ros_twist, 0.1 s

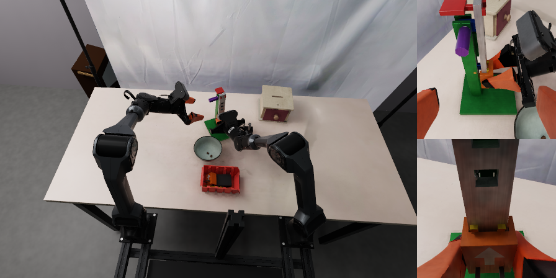R 474 -14 88, 83 35 -43, 39 -92 1, 39. L 425 100 215, 34 -79 -50, -92 -40 1, 90. Camera -193 48 943, 54 0 -84, 2 -100 2

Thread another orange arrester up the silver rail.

right_twist: {linear: {x: 0.004, y: -0.002, z: 0.052}, angular: {x: 0.03, y: -0.03, z: 0.00}}
right_gripper: {position: 0.000}
left_twist: {linear: {x: 0.000, y: 0.000, z: 0.000}, angular: {x: 0.00, y: 0.00, z: 0.00}}
left_gripper: {position: 0.090}
